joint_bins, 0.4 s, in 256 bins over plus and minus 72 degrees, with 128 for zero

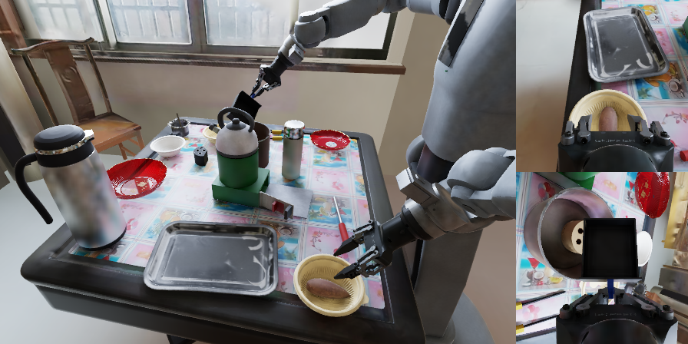R joints 20 22 -71 109 -5 -33 -38, 573 -313 230, 65 2 -76, 75 16 64, 9. L joints 143 8 -35 -142 -82 -18 -57, 266 273 106, 62 0 -79, 0 -100 0, 56. Camera 352 675 599, 16 -81 -57, -98 -20 0

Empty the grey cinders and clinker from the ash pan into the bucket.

148 140 110 106 185 114 121 0 128 128 128 128 128 128 128 140
